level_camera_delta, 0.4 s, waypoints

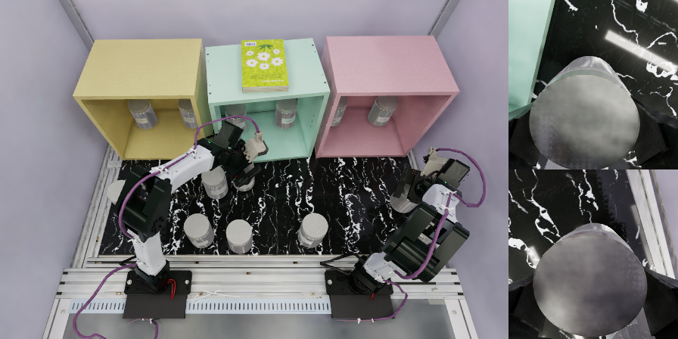R 512 902 407, 18 82 54, 94 2 -35, 87. L -49 902 496, 51 82 24, 42 0 -91, 81. Camera 974, -1 87 49, 100 1 0

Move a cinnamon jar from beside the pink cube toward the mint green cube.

R499506500499500499501 L499502499499500500469
